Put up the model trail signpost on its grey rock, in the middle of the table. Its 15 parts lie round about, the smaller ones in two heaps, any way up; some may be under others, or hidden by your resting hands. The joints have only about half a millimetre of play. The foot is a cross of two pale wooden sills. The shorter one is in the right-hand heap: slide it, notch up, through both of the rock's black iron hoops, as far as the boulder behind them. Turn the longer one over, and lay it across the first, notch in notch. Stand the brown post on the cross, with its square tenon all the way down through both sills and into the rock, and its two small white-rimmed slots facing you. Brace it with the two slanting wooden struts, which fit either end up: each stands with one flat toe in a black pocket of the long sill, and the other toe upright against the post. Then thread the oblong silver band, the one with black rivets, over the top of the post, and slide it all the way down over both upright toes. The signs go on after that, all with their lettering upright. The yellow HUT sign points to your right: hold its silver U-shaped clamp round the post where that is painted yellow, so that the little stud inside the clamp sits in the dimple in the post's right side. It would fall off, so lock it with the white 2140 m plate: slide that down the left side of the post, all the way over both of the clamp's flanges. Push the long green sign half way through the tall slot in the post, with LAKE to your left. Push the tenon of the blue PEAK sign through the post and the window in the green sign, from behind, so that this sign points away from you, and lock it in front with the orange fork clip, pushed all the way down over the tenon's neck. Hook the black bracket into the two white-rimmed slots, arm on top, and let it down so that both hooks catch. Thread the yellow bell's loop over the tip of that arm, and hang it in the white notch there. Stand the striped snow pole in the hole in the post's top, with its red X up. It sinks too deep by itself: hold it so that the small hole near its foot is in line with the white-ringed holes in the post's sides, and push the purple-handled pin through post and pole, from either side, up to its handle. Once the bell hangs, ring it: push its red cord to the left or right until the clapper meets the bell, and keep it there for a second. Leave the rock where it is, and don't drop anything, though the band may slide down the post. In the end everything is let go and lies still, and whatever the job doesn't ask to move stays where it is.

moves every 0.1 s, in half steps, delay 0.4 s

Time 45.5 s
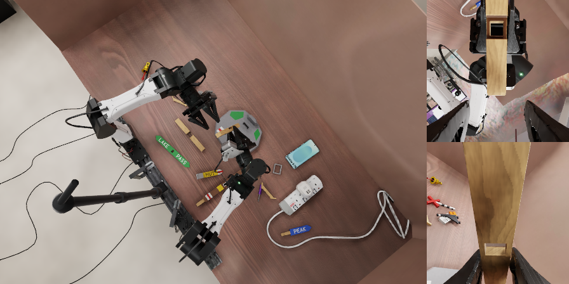C582 R515787303464511592571439535022 L499767300561527426569437534050

L512512495500494506500
L512510495500494506500
L510510495498494506500
L510510497500496506500
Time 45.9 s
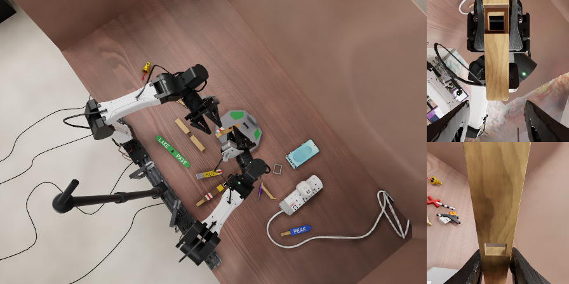C582 R515787303464511592571439535022 L501767296561527425569436533050

L510510497500496506500
L510510497500496504500
L510510501500496504500
L506510504500496506500
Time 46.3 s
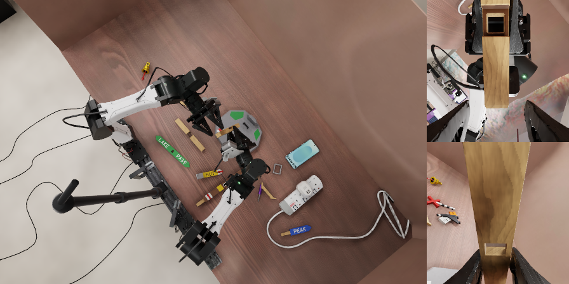C582 R515787303464511592571439535022 L502768295561527426569436534050

L504506506502496506500
L504506504502496504500
L504504506
L506504506
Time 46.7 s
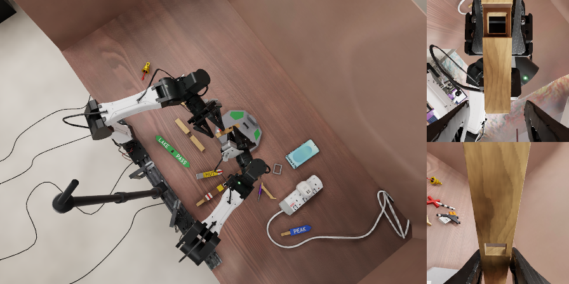C582 R515787303464511592571439535022 L503768293561527426570437534050

L504502506
L504502504
L504500502
hold
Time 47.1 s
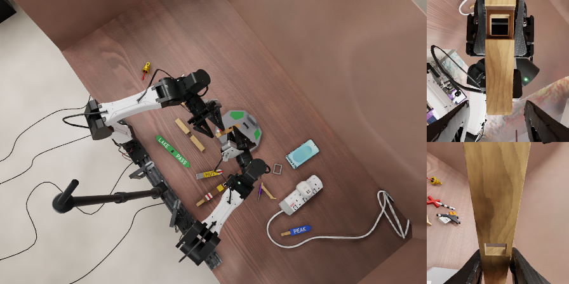C582 R515787303464511592571439535022 L503769293561528426570438534050

hold
hold
L502498500500500500461
L502498500500500500461
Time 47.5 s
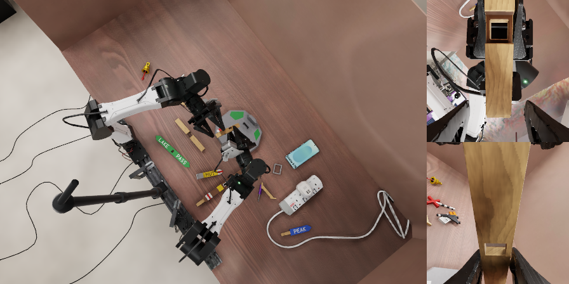C582 R515787303464511592571439535022 L503769294562529427570438535050

L502498500500500500481
L500498500500500500490
L500498500500500500490
L500498500500500500490
